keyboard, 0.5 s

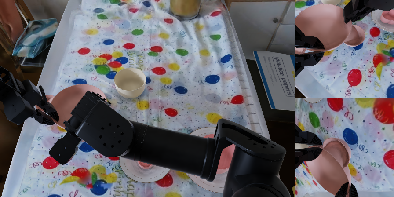R -140 647 461, -4 83 55, -80 -36 48, 4. L -279 648 459, 38 92 10, -75 37 -55, 5. Camera 699, 0 77 64, 100 0 0

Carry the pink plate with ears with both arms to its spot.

R> d1 r15 s6 x4 L> d1 r16 s6 x5
